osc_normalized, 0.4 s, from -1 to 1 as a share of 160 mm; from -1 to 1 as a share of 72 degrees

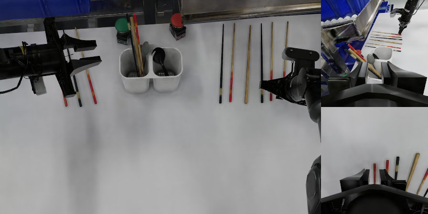R 471 -348 35, 26 -3 -96, 15 99 1, 20. L 478 113 244, 34 -83 -44, -94 -30 -15, 21. Camera 108 -30 1019, 31 0 -95, 1 -100 0

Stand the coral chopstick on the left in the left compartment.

[0.000, 0.000, 0.000, 0.000, 0.000, 0.000, 0.55, -0.104, 0.265, -0.433, 0.420, -0.163, -0.249, 0.50]
